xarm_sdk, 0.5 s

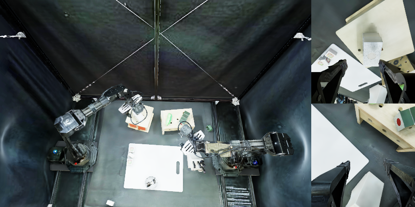R 72 -169 206, 37 37 -85, 70 -71 0, 56. L 241 128 184, -26 -22 -94, 70 -71 -3, 56. Camera -206 -7 1256, 44 1 -90, 2 -100 1
right.set_servo_cartesian([71.9, -169.0, 205.5, -179.8, -31.8, 44.4])
right.set_gripper_position(745)
left.set_servo_cartesian([240.9, 127.8, 184.3, -178.1, 19.7, 45.3])
left.set_gripper_position(749)

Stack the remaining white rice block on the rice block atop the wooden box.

right.set_servo_cartesian([71.7, -168.8, 205.8, -179.8, -31.8, 44.4])
right.set_gripper_position(758)
left.set_servo_cartesian([219.8, 162.2, 227.9, -179.3, 20.0, 45.1])
left.set_gripper_position(763)
